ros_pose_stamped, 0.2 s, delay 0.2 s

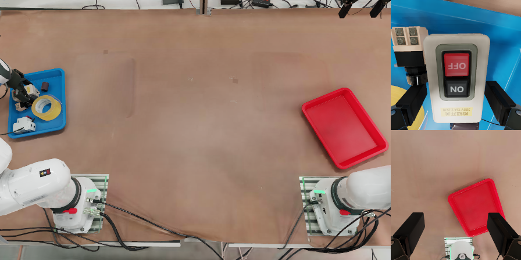R 538 -488 424, -10 -3 -99, -3 -100 4, 83. L 475 841 16, 0 0 -100, 93 37 0, 83. Camera -51 21 1033, 31 2 -95, 0 -100 -2
right_pose: {position: {x: 0.5383, y: -0.4881, z: 0.4241}, orientation: {x: 0.999, y: -0.014, z: -0.048, w: 0.017}}
right_gripper: {position: 0.0826}
left_pose: {position: {x: 0.4750, y: 0.8413, z: 0.0161}, orientation: {x: 0.560, y: 0.829, z: 0.002, w: 0.001}}
left_gripper: {position: 0.0826}

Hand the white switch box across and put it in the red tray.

right_pose: {position: {x: 0.5358, y: -0.4773, z: 0.4206}, orientation: {x: 0.999, y: -0.013, z: -0.048, w: 0.009}}
left_pose: {position: {x: 0.4749, y: 0.8402, z: 0.0191}, orientation: {x: 0.559, y: 0.829, z: 0.001, w: 0.001}}
left_gripper: {position: 0.0425}
